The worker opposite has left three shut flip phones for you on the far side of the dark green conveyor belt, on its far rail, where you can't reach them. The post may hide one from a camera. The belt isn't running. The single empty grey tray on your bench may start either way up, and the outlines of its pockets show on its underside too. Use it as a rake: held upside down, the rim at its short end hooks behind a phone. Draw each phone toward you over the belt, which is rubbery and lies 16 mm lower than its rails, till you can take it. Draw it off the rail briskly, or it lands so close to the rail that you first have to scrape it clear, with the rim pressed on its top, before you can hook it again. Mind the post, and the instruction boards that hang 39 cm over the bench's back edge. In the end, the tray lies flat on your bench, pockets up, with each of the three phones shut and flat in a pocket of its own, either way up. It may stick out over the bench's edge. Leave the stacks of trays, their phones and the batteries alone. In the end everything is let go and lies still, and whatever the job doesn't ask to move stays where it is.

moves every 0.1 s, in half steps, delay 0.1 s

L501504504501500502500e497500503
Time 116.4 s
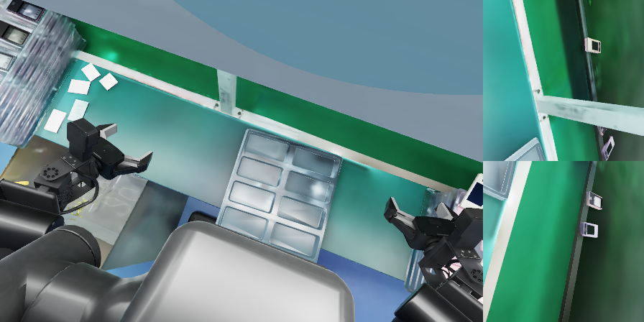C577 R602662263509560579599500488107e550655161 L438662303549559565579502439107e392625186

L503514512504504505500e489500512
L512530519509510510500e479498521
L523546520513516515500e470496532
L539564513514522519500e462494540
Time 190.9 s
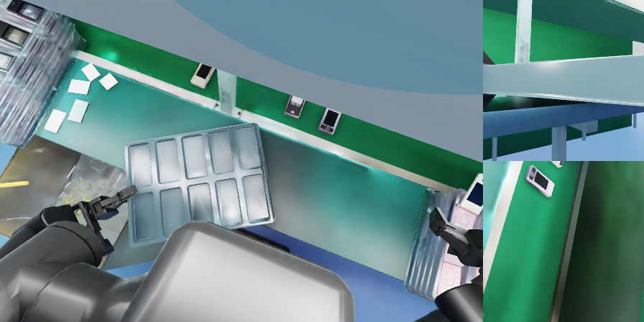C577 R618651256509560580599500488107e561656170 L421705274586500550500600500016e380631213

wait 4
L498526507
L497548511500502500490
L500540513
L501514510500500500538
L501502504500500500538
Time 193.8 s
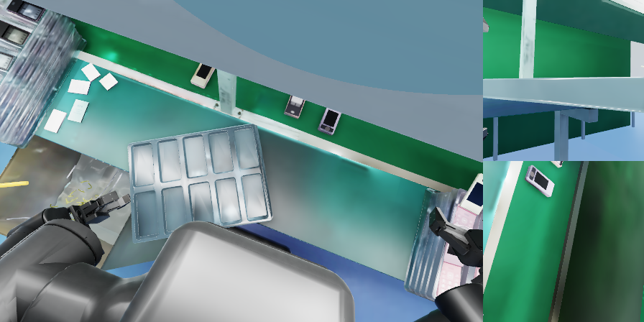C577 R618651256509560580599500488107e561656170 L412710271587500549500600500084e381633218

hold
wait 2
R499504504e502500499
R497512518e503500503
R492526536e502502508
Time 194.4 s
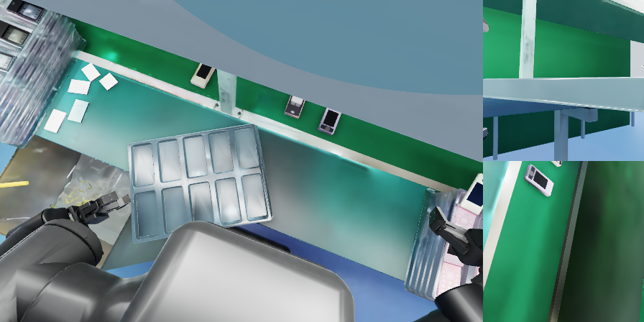C577 R618651257510560580599500488107e560656170 L412710271587500549500600500084e381633218

R484536551e501502510
R477544563e502502514
R469550570e503504516
R461554572496498501500e501504516
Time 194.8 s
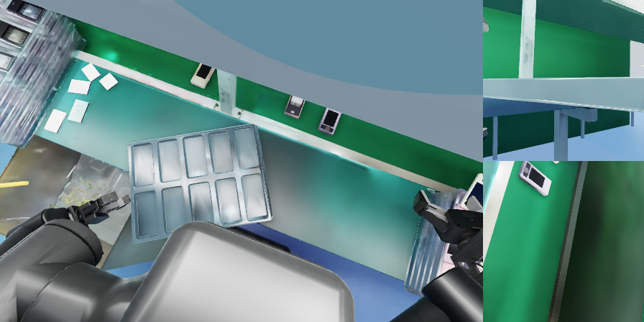C577 R615661269511560580599500487107e560656172 L412710271587500549500600500084e381633218

R456554569e501504518
R450552565497500503500e500502515
R451548554e499502511
R456540542496498501500e498502509
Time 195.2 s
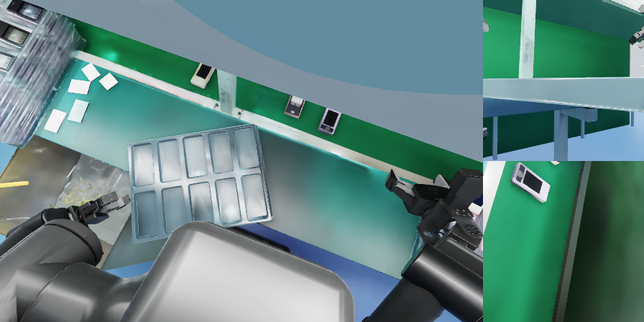C577 R607670281511561578599501486107e560657175 L412710271587500549500600500084e381633218

R465532531e500502508
R477518519e501500504
R492508507e501500502
hold
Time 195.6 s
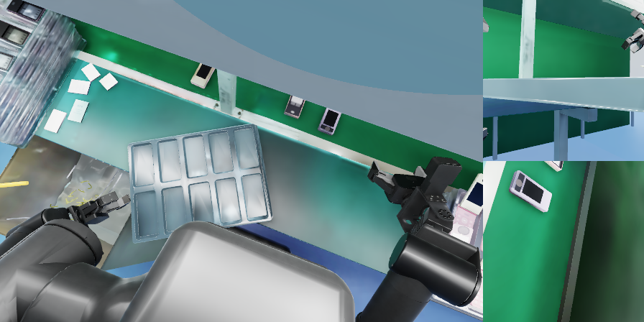C577 R601676287510562577599501486107e559657176 L412710271587500549500600500084e381633218

hold
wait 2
R497502505500502500500e500502506
R497510518e500502513
R489522534499504504500e499504525
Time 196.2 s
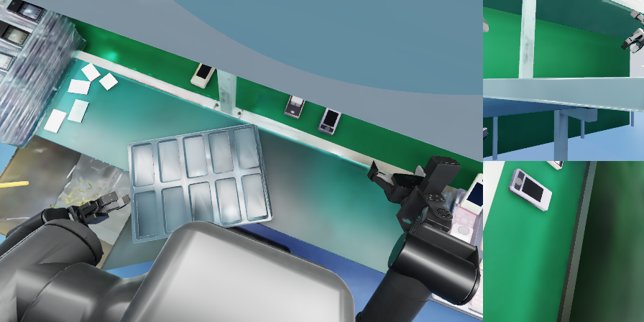C577 R601676287511563577599500486107e559657177 L412710271587500549500600500084e381633218

R483532549500506506500e498504534
R477540563500506506500e496504543
R470546574500508506500e496504549
R463546578498510507500e496502556
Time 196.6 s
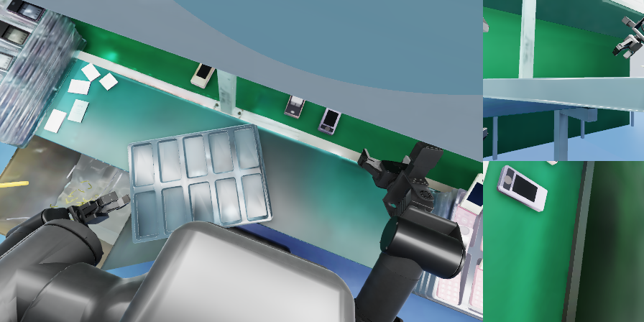C577 R598684298513563576598503481107e559658184 L412710271587500549500600500084e381633218

R457548580496510507500e497500561
R451548581495510506500e496498564
R447546576493510504500e496494564
R445544568491512505500e496492564
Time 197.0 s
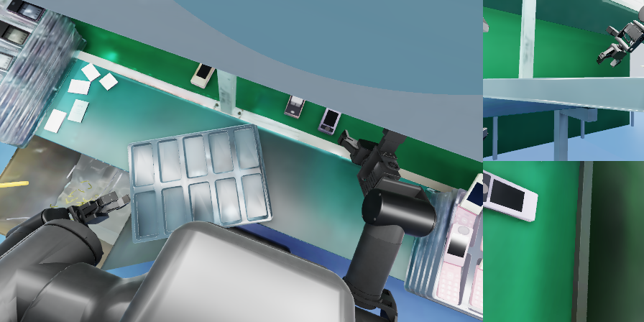C577 R588696315518568572595506471107e558658197 L412710271587500549500600500084e381633218

R449540561490512503500e495490562
R450536550488510501500e496488557
R456530540487510500500e497488553
R463524532489508497500e495488545
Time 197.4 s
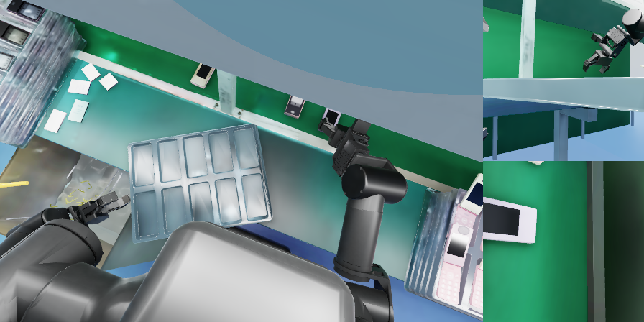C577 R580703324523573565592505462107e558656207 L412710271587500549500600500084e381633218

R471518521491506497500e496488537
R479512514493506498500e498490528
R488506510496504499500e499494519
R493502506e498496509
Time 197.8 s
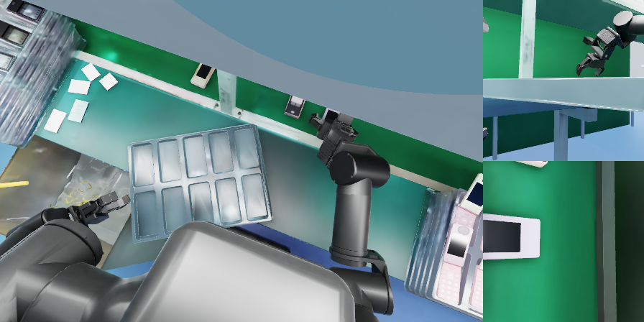C577 R575707327528577558590500457107e557654214 L412710271587500549500600500084e381633218

R497498503
hold
hold
hold
R506516513500500500478
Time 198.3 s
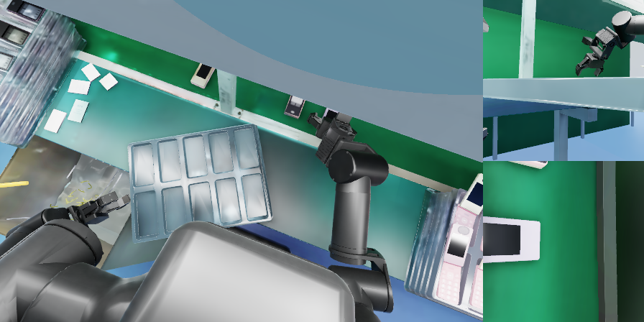C577 R575707328528577558590500457107e557654215 L412710271587500549500600500084e381633218

R512534526500498500478
R514544527498498501484
R513540523e531480528
R506524515e532484518
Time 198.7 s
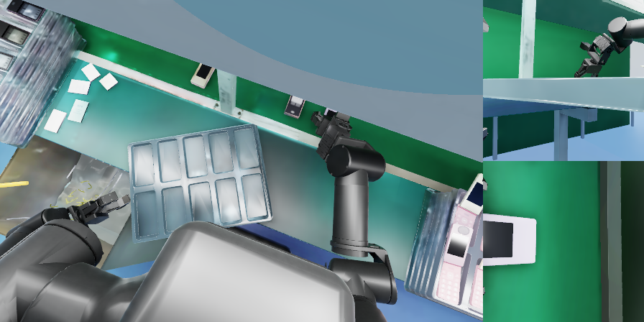C577 R576714332526577558591501458085e559652219 L412710271587500549500600500084e381633218

R513510502499498496460
R506502500499500498460
R502500499500500500460
R502500499500500500460
